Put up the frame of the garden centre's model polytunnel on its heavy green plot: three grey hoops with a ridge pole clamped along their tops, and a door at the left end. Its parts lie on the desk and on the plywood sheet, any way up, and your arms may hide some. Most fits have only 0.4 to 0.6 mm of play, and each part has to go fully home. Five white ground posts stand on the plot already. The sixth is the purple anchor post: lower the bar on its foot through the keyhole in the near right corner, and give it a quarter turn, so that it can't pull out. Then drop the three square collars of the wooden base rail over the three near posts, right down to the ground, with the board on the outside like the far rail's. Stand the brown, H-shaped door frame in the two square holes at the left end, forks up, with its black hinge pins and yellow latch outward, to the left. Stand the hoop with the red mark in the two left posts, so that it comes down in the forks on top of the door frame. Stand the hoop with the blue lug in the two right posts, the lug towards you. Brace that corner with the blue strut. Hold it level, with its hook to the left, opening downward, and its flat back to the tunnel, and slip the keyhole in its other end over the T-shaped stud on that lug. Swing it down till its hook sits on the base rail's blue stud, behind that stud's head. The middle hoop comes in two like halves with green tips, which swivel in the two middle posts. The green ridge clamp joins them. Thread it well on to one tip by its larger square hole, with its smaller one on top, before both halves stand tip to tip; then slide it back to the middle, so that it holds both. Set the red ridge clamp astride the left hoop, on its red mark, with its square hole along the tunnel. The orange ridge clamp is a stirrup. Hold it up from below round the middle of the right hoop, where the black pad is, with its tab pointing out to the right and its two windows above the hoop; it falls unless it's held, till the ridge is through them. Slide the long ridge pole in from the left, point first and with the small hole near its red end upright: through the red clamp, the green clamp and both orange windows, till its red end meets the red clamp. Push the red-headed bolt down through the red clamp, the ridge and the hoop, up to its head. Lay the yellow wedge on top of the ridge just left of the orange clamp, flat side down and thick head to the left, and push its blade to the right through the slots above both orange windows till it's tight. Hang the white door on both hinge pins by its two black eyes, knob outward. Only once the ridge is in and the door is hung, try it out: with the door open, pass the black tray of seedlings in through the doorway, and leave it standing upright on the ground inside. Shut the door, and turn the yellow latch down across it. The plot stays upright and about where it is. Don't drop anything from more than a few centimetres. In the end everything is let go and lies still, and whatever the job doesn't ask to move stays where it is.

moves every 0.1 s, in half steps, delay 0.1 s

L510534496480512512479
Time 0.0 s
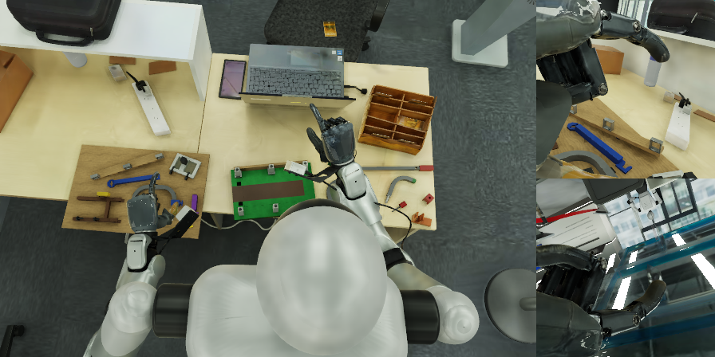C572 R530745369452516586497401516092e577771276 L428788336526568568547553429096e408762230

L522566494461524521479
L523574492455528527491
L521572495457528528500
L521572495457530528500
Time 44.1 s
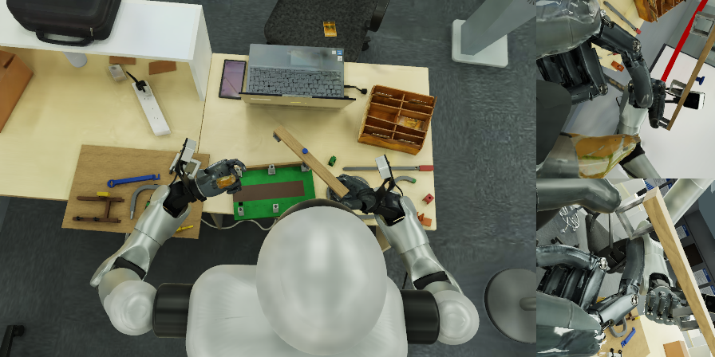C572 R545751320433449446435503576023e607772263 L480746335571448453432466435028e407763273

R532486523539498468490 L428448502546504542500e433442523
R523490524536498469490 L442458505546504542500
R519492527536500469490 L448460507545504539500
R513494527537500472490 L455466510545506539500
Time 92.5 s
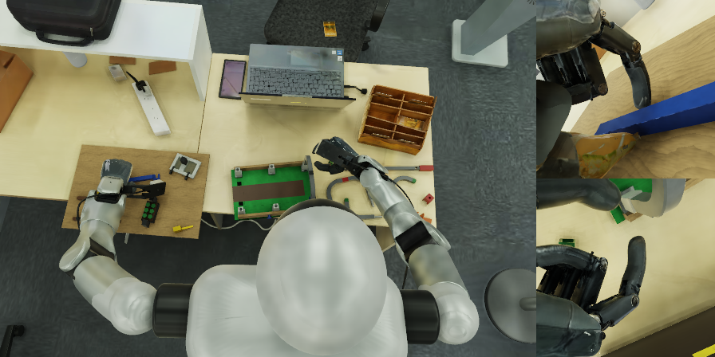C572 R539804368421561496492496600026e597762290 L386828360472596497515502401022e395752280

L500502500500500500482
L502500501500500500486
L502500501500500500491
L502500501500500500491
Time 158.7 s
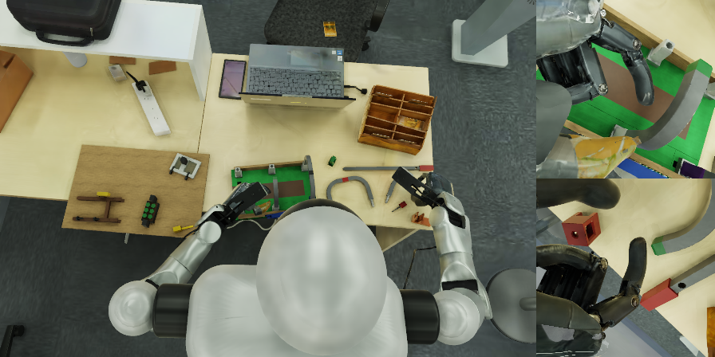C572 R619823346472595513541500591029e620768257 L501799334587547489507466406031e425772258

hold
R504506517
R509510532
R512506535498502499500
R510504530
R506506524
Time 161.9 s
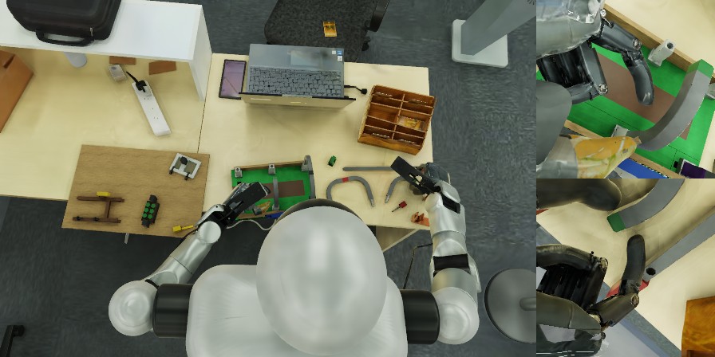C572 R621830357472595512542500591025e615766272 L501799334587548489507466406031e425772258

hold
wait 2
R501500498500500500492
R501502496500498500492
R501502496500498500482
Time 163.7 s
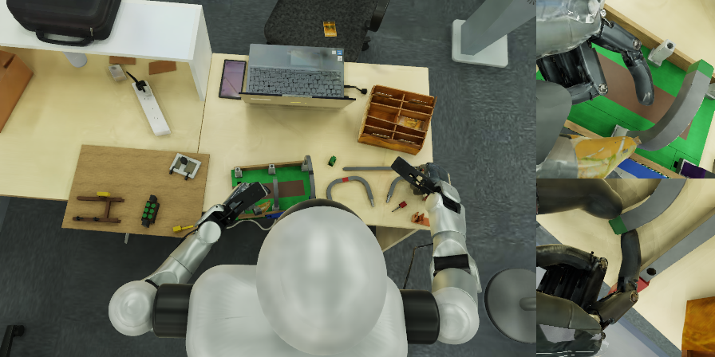C572 R621829357472595512541501591012e616766271 L501799334587547489507466406031e425772257

R451430493512482492492 L497474469496498490496
R414428483516468487492 L495476470495498491500
R391432476517462485492 L495476468495496491500
R395432478519462484492 L495474470496496490500
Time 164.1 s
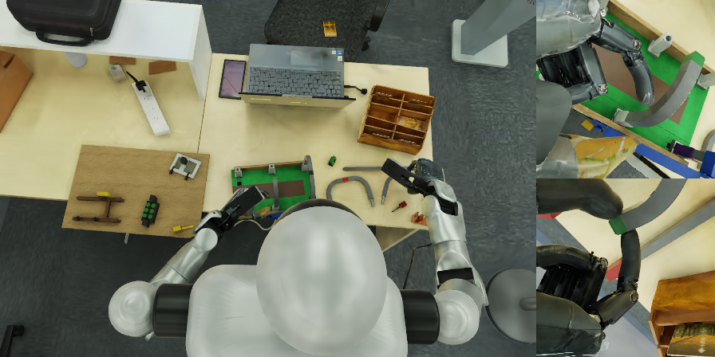C572 R609816355476596516527491596012e618768263 L500793328590541489506463407031e423772252

R392432479519462484492 L497474469496496490500
R392432479519462484492 L497476471494496489500
R391432481519462484492 L497474471493496486500
R391432481519462484492 L496472473494496487500
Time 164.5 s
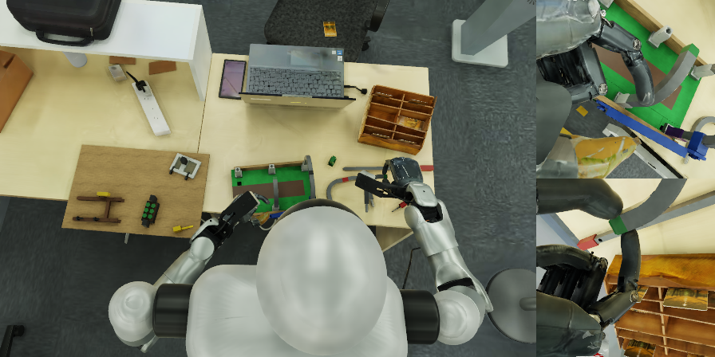C572 R587802351482596523498476597012e619768258 L500788322594533490505459409031e422771246

R389432482519462484492 L497472475493496486500
R388432484521462485492 L496474477491496484500
R386434483521460485492e475506531 L498476484493494484500
R386434483521460485492e471504540 L497478490493494484500
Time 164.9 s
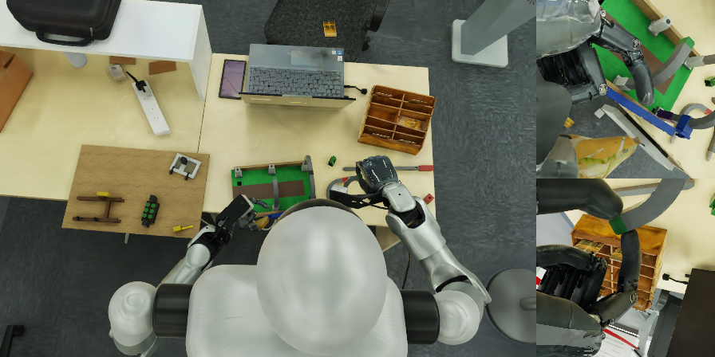C572 R565790347487594531469466589012e618768262 L499782318597523492503454411031e421770240

R382434483520460487492 L499480497492494482500
R384436484521460485492 L501482503494494483500
R382438483523458485492 L503486510494496483500
R383438481523458485492 L501490513492496482500
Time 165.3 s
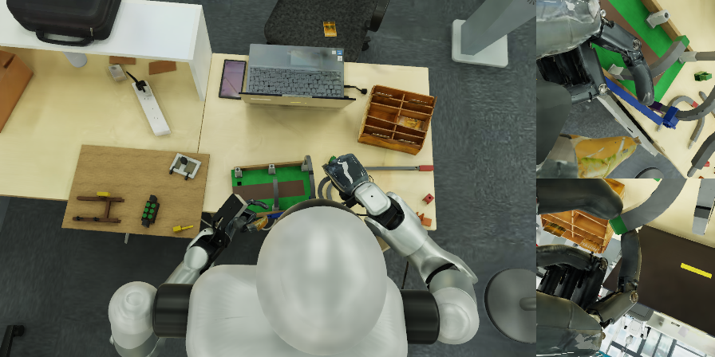C572 R542779343487591540441460571012e611768272 L499778317599511494501449414031e423770237

R381440481521458485492 L503494520493494484500
R380440483522458483492 L505494526493494484500
R379444484524458484492 L505496532494494483500
R380446483524458484492 L504498534494494483500
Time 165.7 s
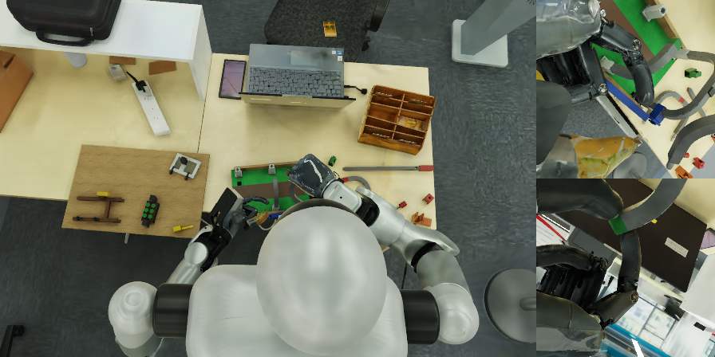C572 R518768338484586549419460544012e602764286 L499778321600499498497444417031e425771239

R428466491514476491492 L504498523497498490500
R477484499505494498492 L503496510
Re503492508 L501498503
Re503492508
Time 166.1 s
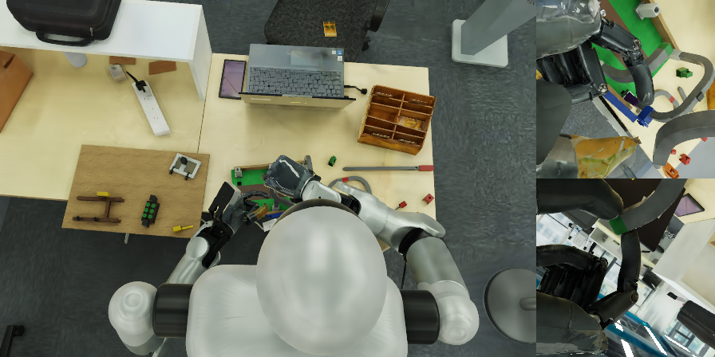C572 R506763336481583553412462528012e594759295 L500778324600493499495443418031e428771241

R501498503
hold
hold
L512494507492498499495
L521492513485498500495
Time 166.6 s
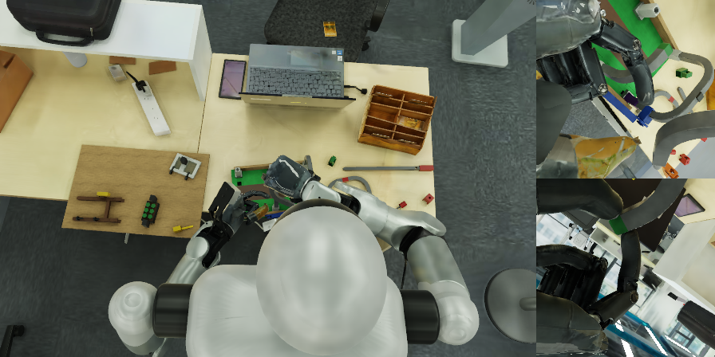C572 R506763336482583553412462528012e594758295 L500778325600493500496442419031e428772241

L523486513486498499500
L517488511488498497500
L512492507492498499500
L512494503
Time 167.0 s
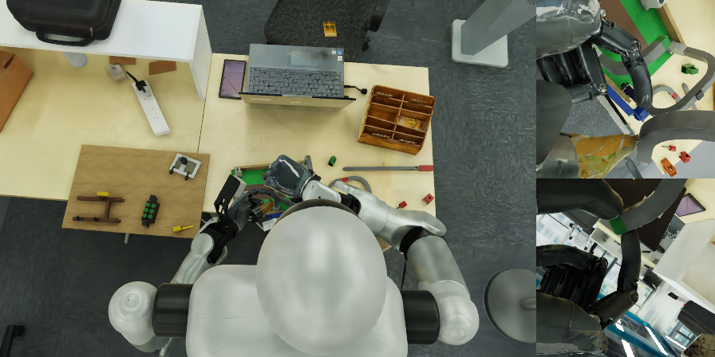C572 R506762336482583553412462528012e594758295 L503776327600493502497434425027e432772243

L513496501e496502511
L513498501e492502514
L508498501
L510500502
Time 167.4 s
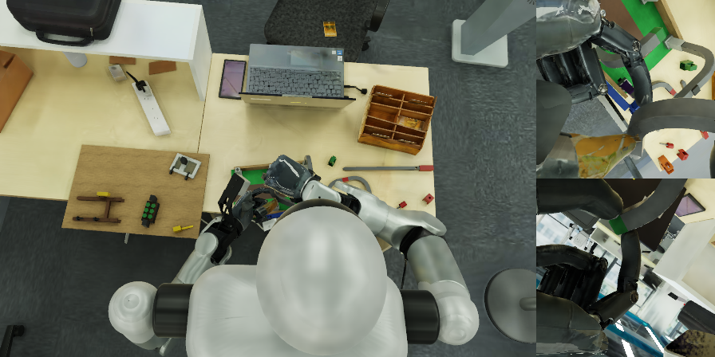C572 R506762336482583553412462528012e594758295 L506775327600493502497434425027e432773244

L506500500
hold
hold
hold
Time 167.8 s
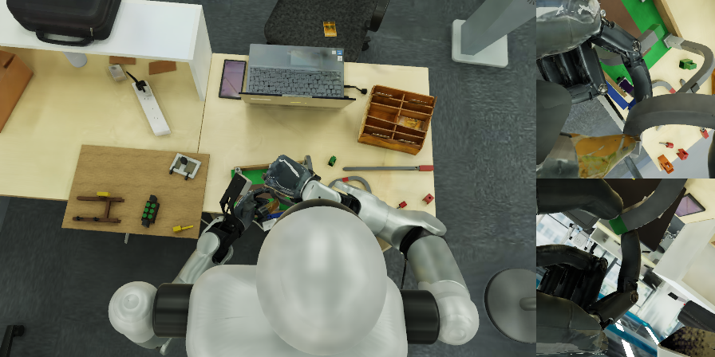C572 R506762336482583553412462528012e594758295 L507776327600493502497434425027e433773245

hold
L500500500500500500489
L500500500500500500489
hold
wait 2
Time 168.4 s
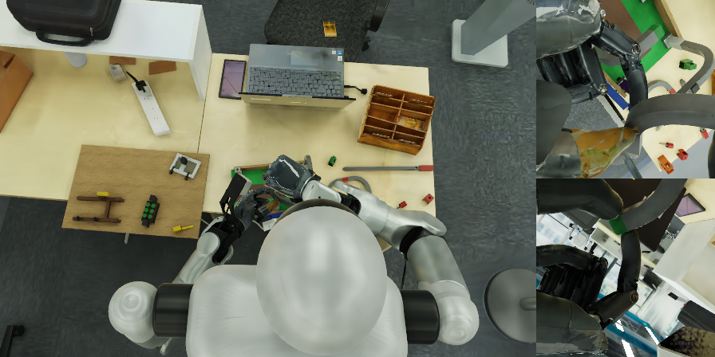C572 R506763336482583553412462528012e594758295 L507776327600493502497434425016e433773245

hold
L500500500500500500486
L500500500500500500486
L500500500500500500491
L500500500500500500491
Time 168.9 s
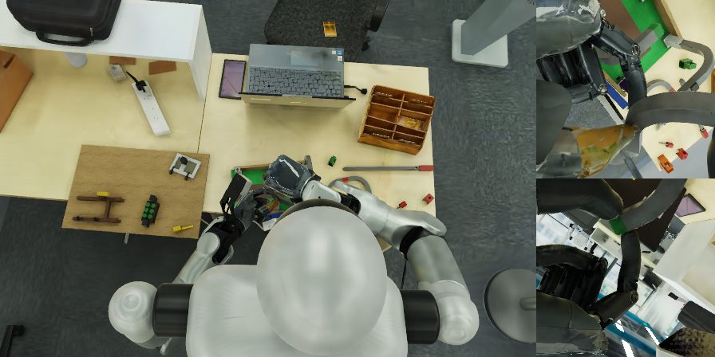C572 R506763337482583553412462529012e594758295 L507775327600493502497434425012e433773245

L500500500500500500491
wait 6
R500500500500500500523
R500500500500500500523
R500500500500500500514
hold
hold
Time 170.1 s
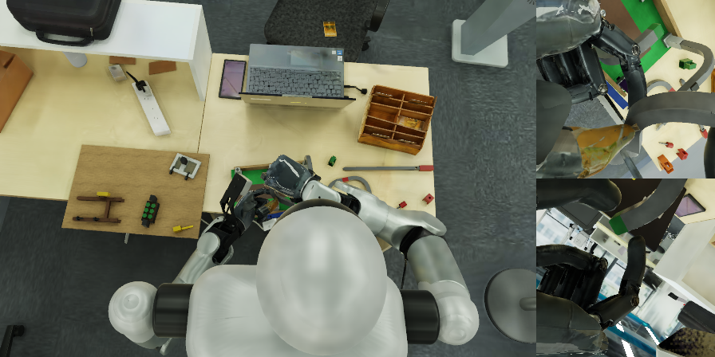C572 R506763337482583553412462529026e594758295 L507775327600493502497434425012e433773245

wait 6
R502490494
R504480489
R505468483
R507462477
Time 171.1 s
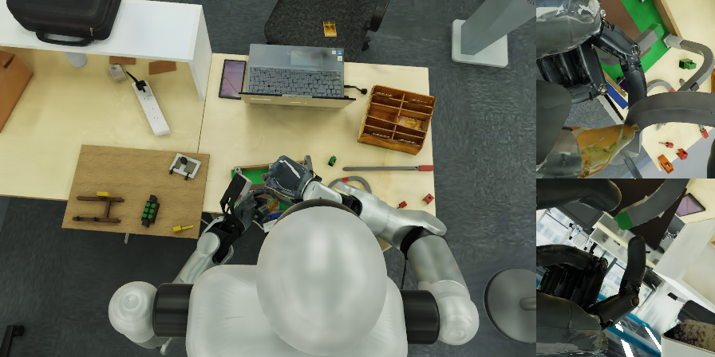C572 R507760335482583553412463529026e594758296 L507775327600493502497434425012e433773245

R504474484
R500490496
hold
hold
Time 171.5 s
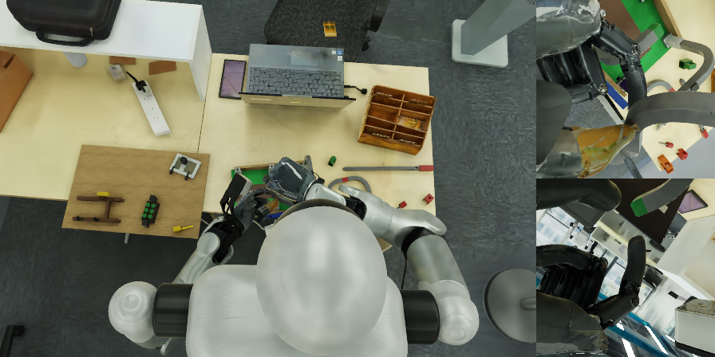C572 R508756332482583553412462528026e594758296 L507775327600493502497434425012e433773245

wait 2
R514506519477508508532
R526512536457516517532
R532520545448522522517
R531524540446522522500
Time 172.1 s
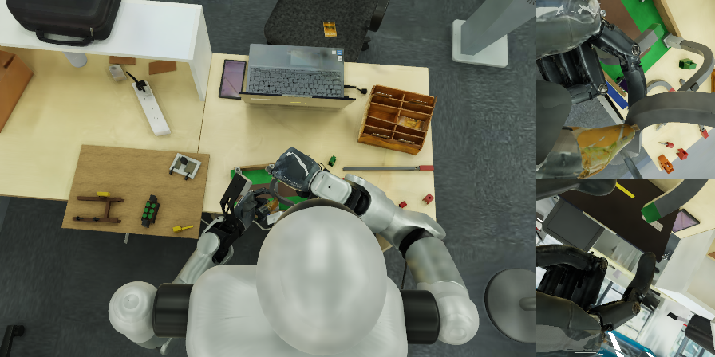C572 R511757337478590538418462542054e593760294 L507775327600493502497434425012e433773245

R531528540446520522500
R531530542448520522500
R531536542446520522500
R531538542446522522500
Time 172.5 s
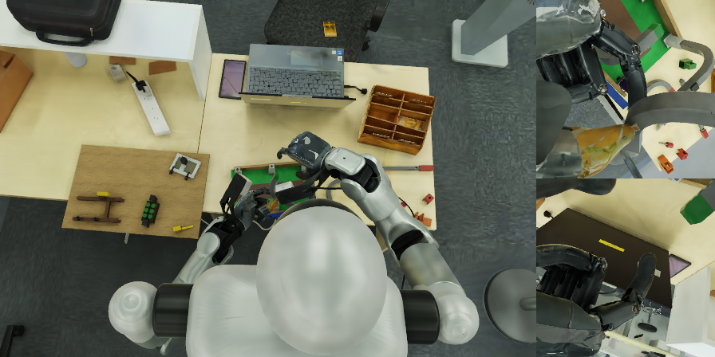C572 R517763346466594506431471566054e589762291 L507775327600493502497434425012e433773245

R531542542446522522500
R531546542446520522500
R532552543446520522500
R532552543448520522500
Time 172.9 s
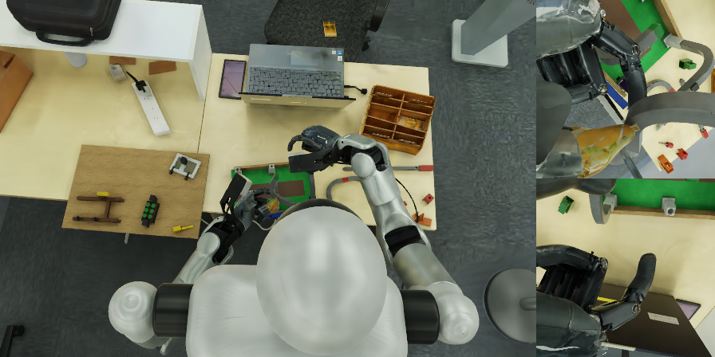C572 R524771354451584477445491583054e585762292 L507775327600493502497434425012e433773245

R531556542448520522500e503476529
R531558542446520522500e508464540
R523536529470514510500
R509508510493506502500
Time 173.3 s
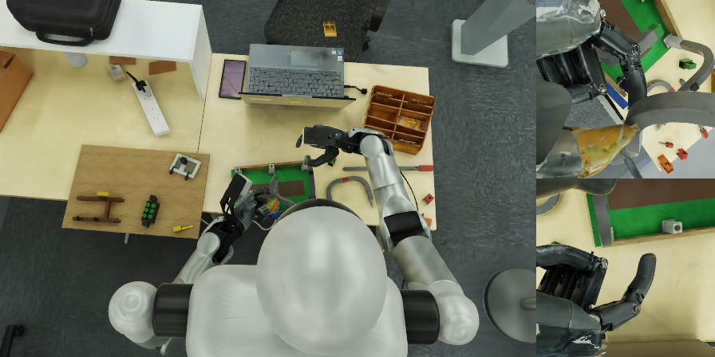C572 R529782362435563458456514589054e585757297 L507775327600493502497434425012e433773245

hold
hold
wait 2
L471496523515514512492
L445492547528528526492
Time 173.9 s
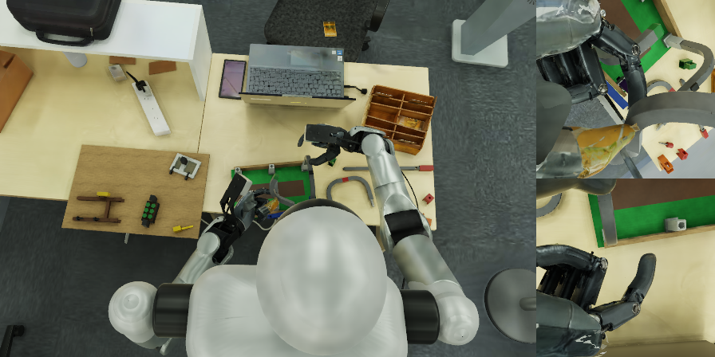C572 R530783363434563458458516589055e585757298 L507775327600494499496435424012e431773247

L432494563536530534492
L439496562538530534492
L450500562536532534492
L458502563536532534492e445460601
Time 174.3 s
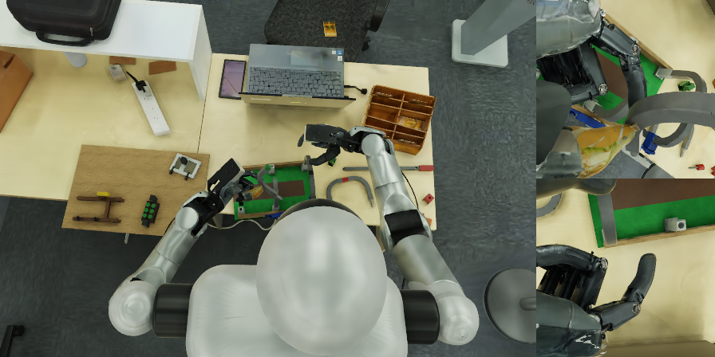C572 R530783363434563458458515589055e585757298 L496775337596517479489452413012e418769263

L471508562538530534492
L480510561538530534492
L496516559536532534492
L507518559537532532492
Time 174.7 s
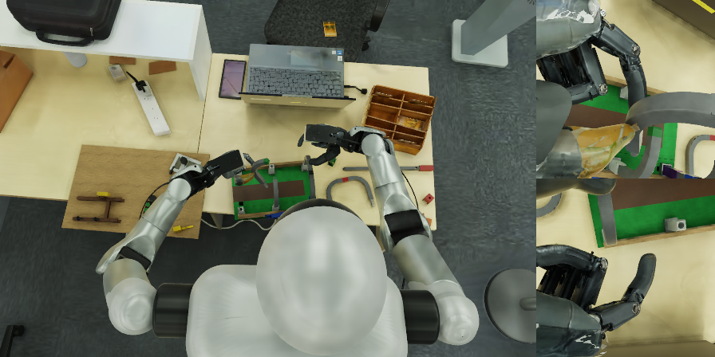C572 R530783363434563458458515589055e585757298 L491778348582546466477471407012e413762281

L523524556535532531492
L534526554536532529492
L548530553536532529492
L557532553536532529492
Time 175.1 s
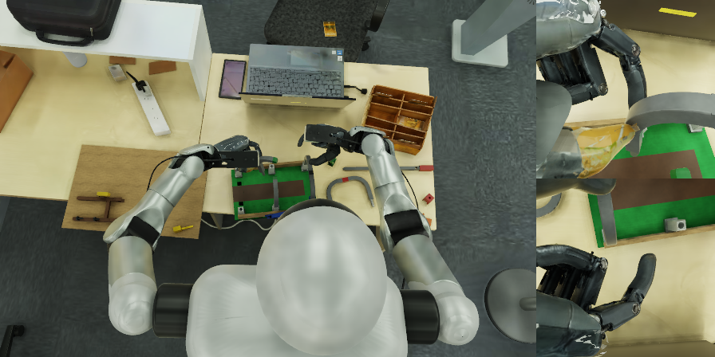C572 R530783363434563458458515589055e585757298 L496786358559572464460487409012e419755297

L553536540528524522492
L545540528520518514492
L525526512508510507492
L516502504
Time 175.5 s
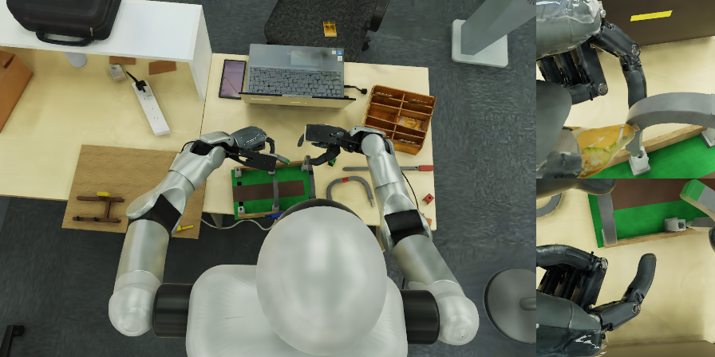C572 R530783363434563458458515589055e585757298 L504795365542585469448495415012e432749308

L504494500
hold
hold
hold
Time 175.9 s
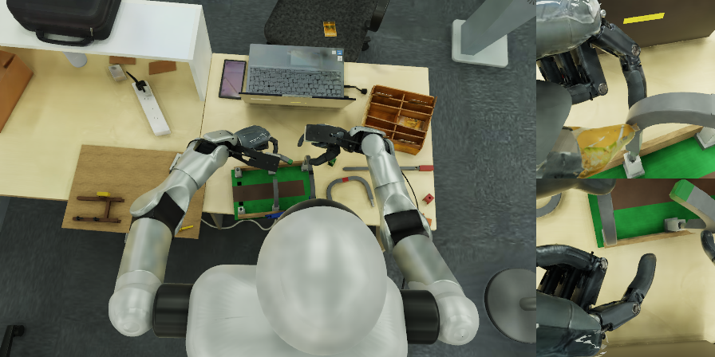C572 R530783363434563458458515589055e585757298 L505795365542586469447496415012e434748308

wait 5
L502502501499498502492
L502504501499498504492
hold
hold
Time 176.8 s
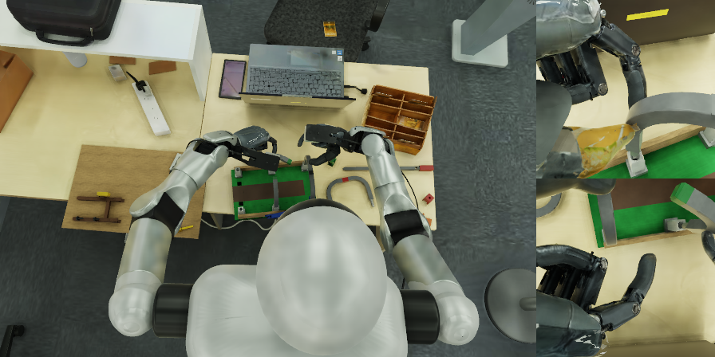C572 R530783363434563458458515589055e585757298 L504796365541586469448494415012e434748308

hold
hold
hold
hold
hold
L502500501
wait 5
L500502500
L500504500
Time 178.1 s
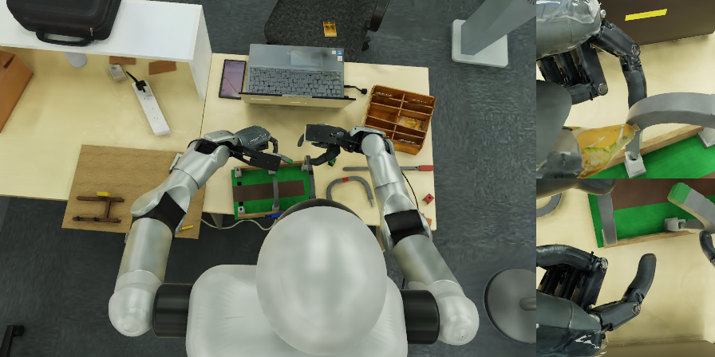C572 R530783363434563458458515589055e585757298 L505796365541586469448494415012e434748308

L502506501
L502506501
L503506499
L501506498
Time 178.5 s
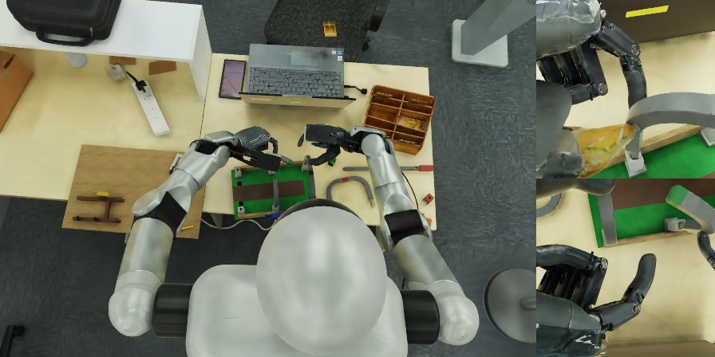C572 R530783363434563458458515589055e585757298 L505797366540586469448494415012e435748309

L501508498
L500512500
L501510498
L501510498499500502492
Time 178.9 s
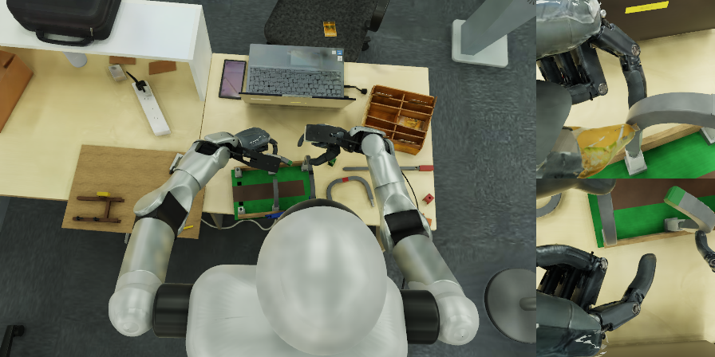C572 R530783363434563458458515589055e585757298 L505799365540586469448493415012e436748309

L501510498
L501512498
L501512498
L501512498
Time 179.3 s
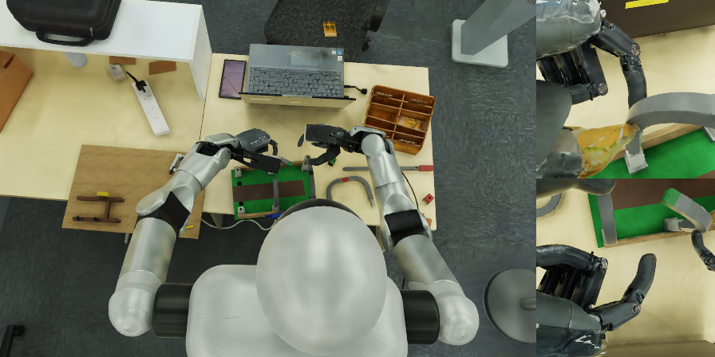C572 R530783363434563458458515589055e585757298 L505801365540586469448493415012e437748309

L501508498
L501508498
L501508498
L501508498
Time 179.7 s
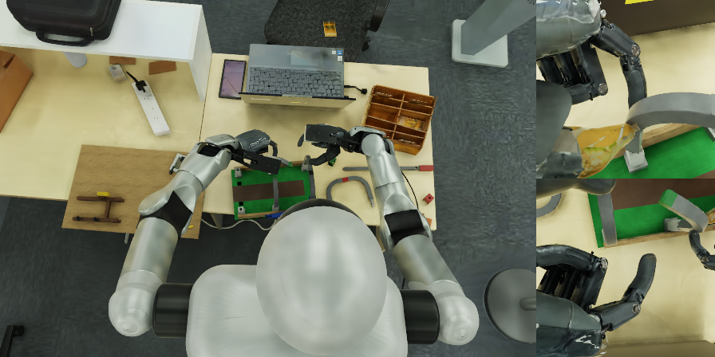C572 R530783363434563458458515589055e585757298 L505802365540586469448493415012e439748309

L501508498
L501506498
L501504498
L500500500
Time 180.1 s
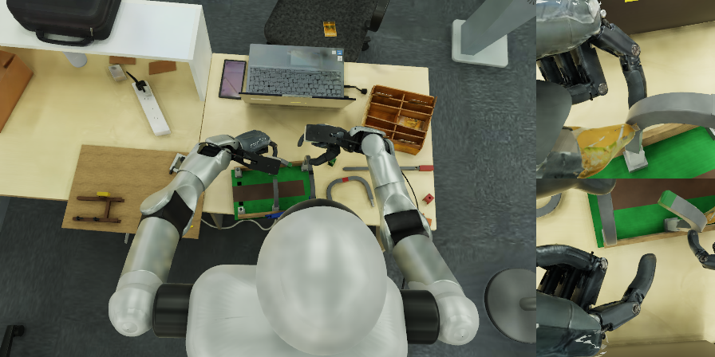C572 R530783363434563458458515589055e585757298 L505803365540586469448493415012e440748309

hold
hold
hold
L500502500500500500507
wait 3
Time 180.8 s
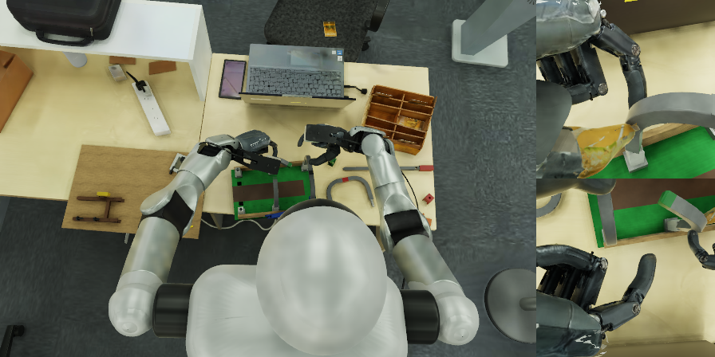C572 R530783363434563458458515589055e585757298 L505803366540586468448493415012e440748309

hold
L500500500500500500514
hold
L501500498500500500494
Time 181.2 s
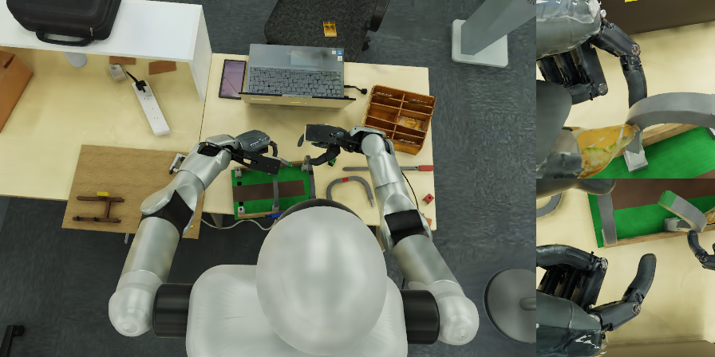C572 R530783363434563458458515589055e585757298 L505803366540586468448493415014e440748309

L501500498500500500491
hold
hold
hold
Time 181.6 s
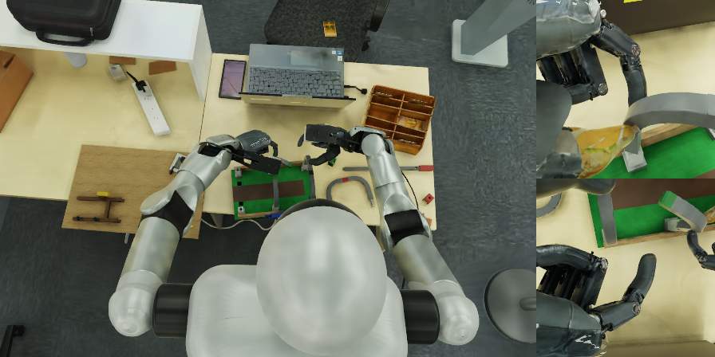C572 R530783363434563458458515589055e585757298 L505803365540586469448493415013e440748309

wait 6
L499502502500500500520
L499502502500500500520
L502498501500500500511
L504494500
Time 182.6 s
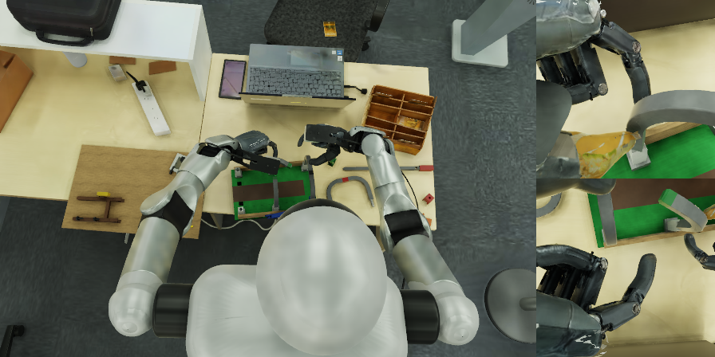C572 R530783363434563458458515589055e585757298 L504804365540586468448492415023e440748309

hold
hold
hold
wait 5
R516512502503514493479 L485488511
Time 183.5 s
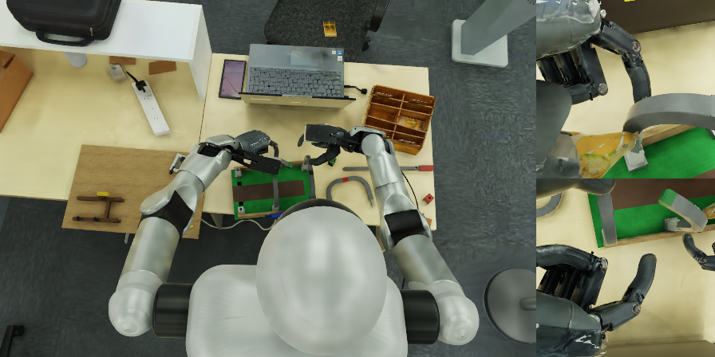C572 R530783363434563458458515589055e585757297 L505803365540586469448493415024e439748309

R535524503504528484479 L468476522
R543536500506532481490 L434468504513494505500
R541540499507532481500 L408468477522488509500
R543544500506534481500 L379482448527484513500e334532415
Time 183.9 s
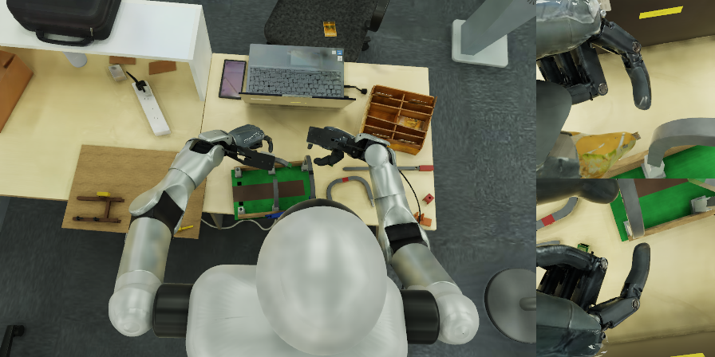C572 R536787364435571473477515596038e585763290 L498797367540588475450497413024e430748307

R543548500506534481500 L367492439528480517500
R542554502506534479500 L373492435529480518500
R540558501506534479500 L375492435530482516500
R538562498506532481500 L378490434528482516500
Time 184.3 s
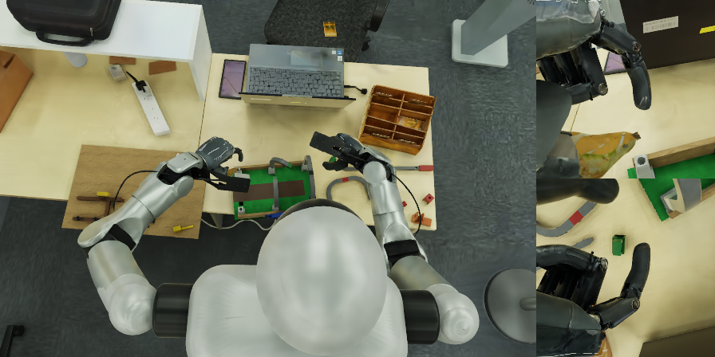C572 R546797365442581493504512599038e584769281 L476792356533595500461513409024e402750289

R538566498506532481500 L379490435528482517500
R536568497505530483500 L382490434528482517500
R532568495502528484500e473508476 L383490432528482517500
R529564497502524484500e470504484 L384490430528484517500
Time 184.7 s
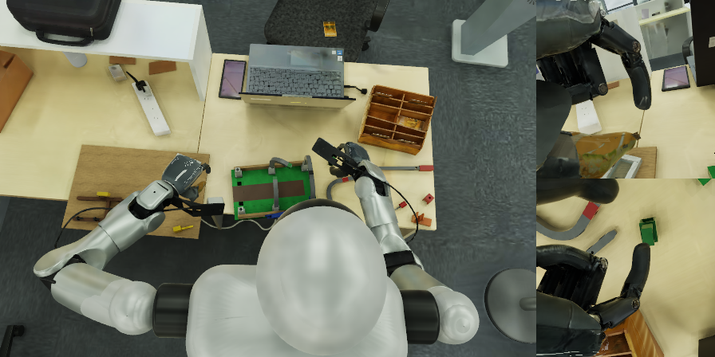C572 R554810366454588509528504596038e582772275 L453787345522594526472531409024e383742272

R524560499503524486500 L384490430526484517500
R515536500501514492500 L428500454513490511500
R503514497 L473508476500498506500
L500502496
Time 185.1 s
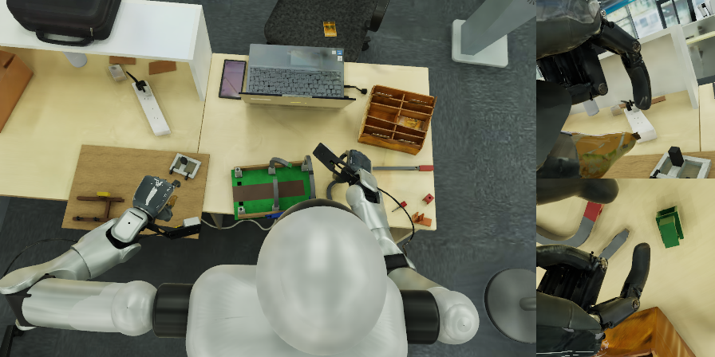C572 R558819365463591516541500591038e578772273 L436785335511591541476542412024e374730261

hold
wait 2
R500504517502506501500
R497508529501510503500
R495506530501510503500
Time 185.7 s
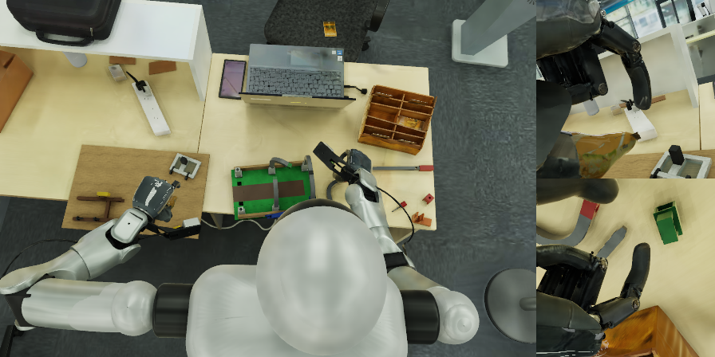C572 R558820367463591518543500590038e577772275 L436785335511591541476542412024e374730261

R496502526502508501500
R497502518
R497504514502502501500
R496508511
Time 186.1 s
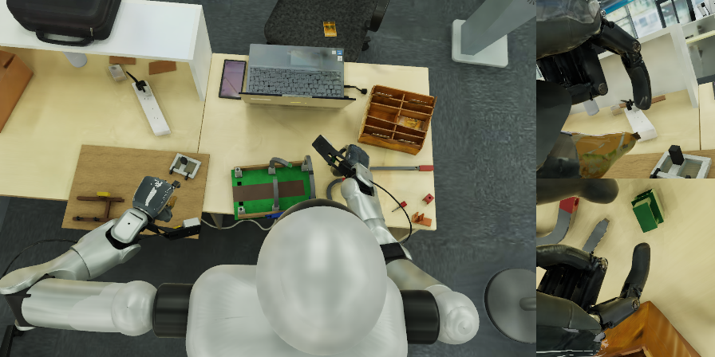C572 R557821372463591520548500588038e575769280 L436785335511591541476542412024e374730261

R494510510500502500500
R496510511
R496508509501502503500
R498504506
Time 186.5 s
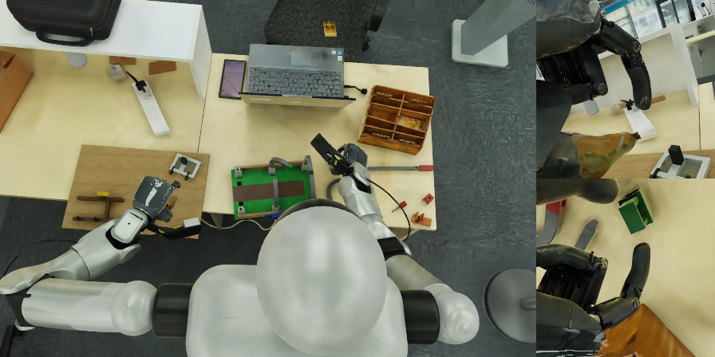C572 R556823374464591521549500587038e574767283 L436785335511591541476542412024e374730261

hold
hold
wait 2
R497504501
R495508502
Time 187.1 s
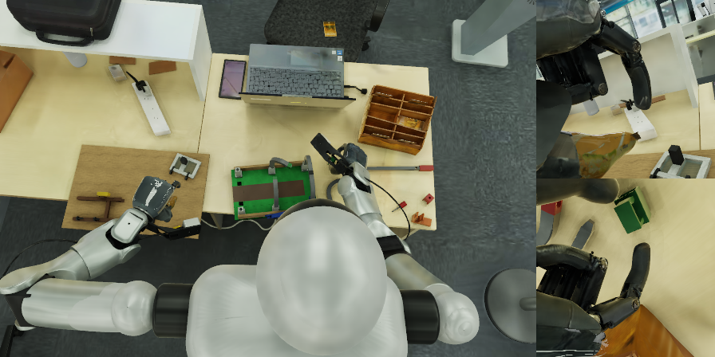C572 R556823374463590521549500587038e574766284 L436785335511591541476542412024e374730261

R495510502
R495510502
R497506501
hold
